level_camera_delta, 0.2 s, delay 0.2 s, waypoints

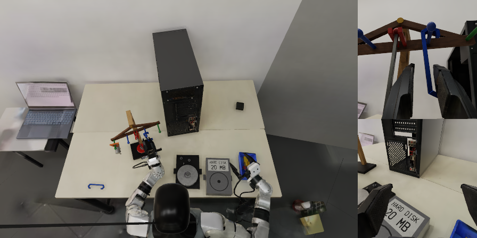R 256 962 365, -53 8 85, 85 -4 53, 81. L -173 890 441, -28 -71 64, 94 -8 33, 22. Camera 1147, -2 85 53, 100 3 0

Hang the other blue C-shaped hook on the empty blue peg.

R500501500500500500501 L499497499501500499502
